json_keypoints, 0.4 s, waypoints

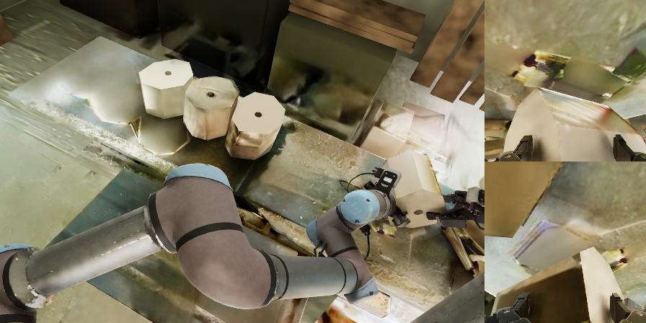R 653 -534 68, 30 67 -68, -86 50 10, 88. L 642 -420 63, 58 -57 -57, 73 67 7, 88. Camera 18 -4 868, 62 5 -78, 22 -97 11
{"right": {"points": [616.7, -614.7, 149.2, 699.5, -561.1, 62.2, 606.8, -507.6, 73.5]}, "left": {"points": [571.4, -351.0, 132.0, 681.1, -383.5, 67.1, 602.0, -456.1, 59.1]}}

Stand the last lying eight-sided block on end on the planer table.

{"right": {"points": [615.0, -596.3, 155.9, 697.5, -541.5, 69.3, 604.4, -488.8, 81.0]}, "left": {"points": [565.0, -344.6, 146.1, 674.6, -379.2, 82.2, 594.8, -451.0, 74.8]}}
